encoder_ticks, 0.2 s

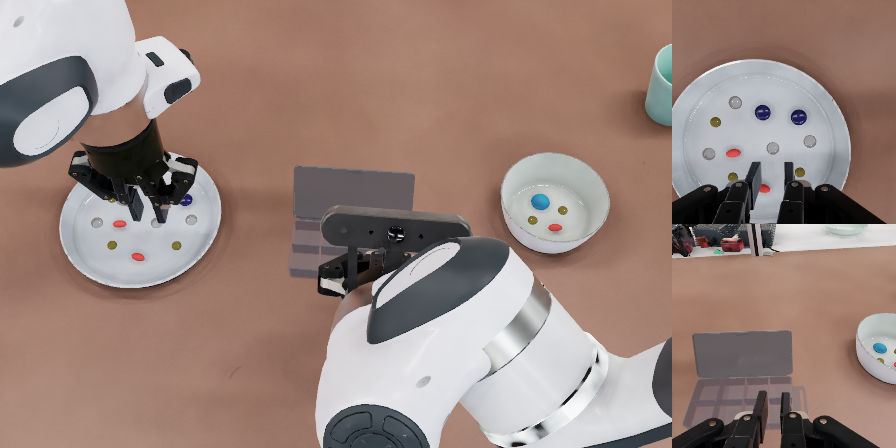R joints 32 32 32 -118 -93 123 134, 417 -28 98, 78 -5 -62, -6 -100 0, 15. L joints -18 25 -13 -124 10 147 -34, 490 242 52, 0 0 -100, -5 -100 0, 24. Camera -3 -6 854, 51 4 -86, 5 -100 -2
2407,2411,2416,707,986,3443,3576,15,1845,2333,1900,642,2166,3720,1658,24

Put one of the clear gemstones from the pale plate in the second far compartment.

2426,2457,2402,740,958,3434,3592,15,1845,2333,1900,642,2167,3720,1658,24
